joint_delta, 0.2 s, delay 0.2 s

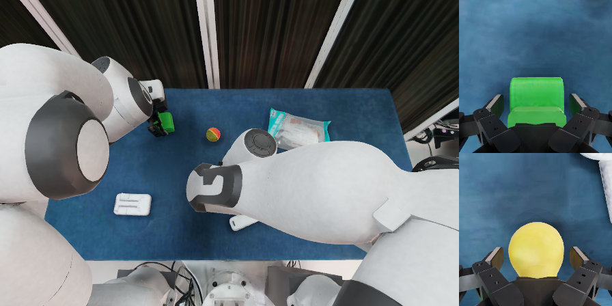R joints 31 10 12 -153 46 169 44, 328 36 47, 0 24 -97, -100 1 0, 85. L joints 3 25 0 -130 -33 154 62, 539 264 24, 7 -23 -97, -96 -28 -1, 85. Camera 112 7 857, 36 2 -93, 4 -100 -1

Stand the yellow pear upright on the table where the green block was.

R500500500500500500500501 L500497500495500500500501
